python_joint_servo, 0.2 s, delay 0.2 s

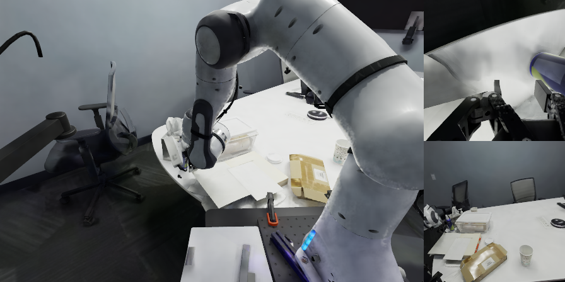R joints 46 57 -14 -112 -19 190 128, 534 358 58, 35 13 -93, 87 33 38, 46. Camera -267 304 670, 86 -5 -51, -6 -100 0
arm.servo_j([0.800, 1.002, -0.247, -1.958, -0.335, 3.313, 2.233])
arm.gripper.move(0.046)

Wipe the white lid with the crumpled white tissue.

arm.servo_j([0.822, 0.888, -0.255, -2.051, -0.344, 3.291, 2.234])
